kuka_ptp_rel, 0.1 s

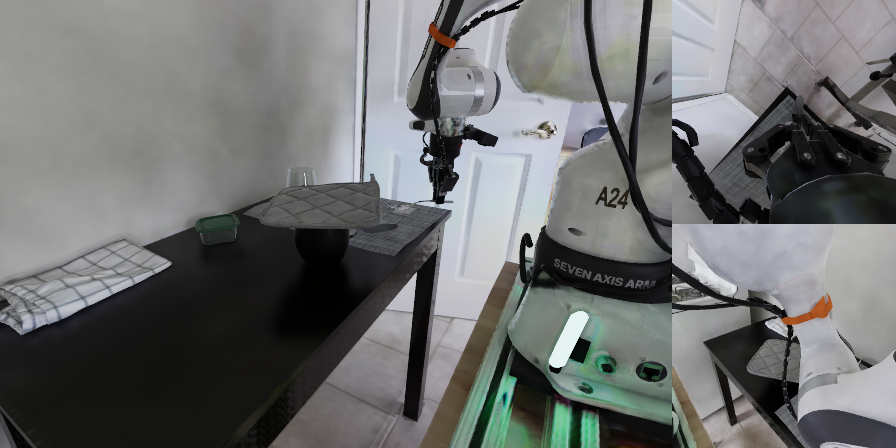R joints -59 23 4 -133 -7 161 -92, 316 -441 46, 4 -8 -100, -68 73 -9, 11. Camera 43 452 334, 51 -77 -37, -83 -55 0

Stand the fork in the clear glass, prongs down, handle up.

PTP_REL {A1 5.41, A2 -2.46, A3 -3.32, A4 -0.33, A5 -10.06, A6 -1.05, A7 8.73}
GRIP(0.1)
